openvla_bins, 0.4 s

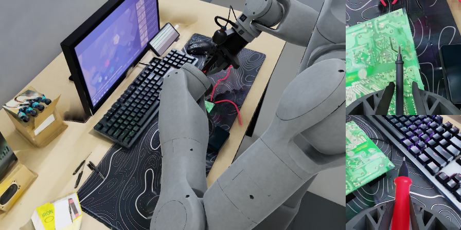R 100 -134 1068, -62 65 43, -36 -73 58, 18. L 65 11 989, 15 27 95, 74 61 -29, 24. Camera 852, 0 -62 -78

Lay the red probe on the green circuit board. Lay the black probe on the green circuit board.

117 142 117 128 121 119 0 117 123 89 128 128 128 75
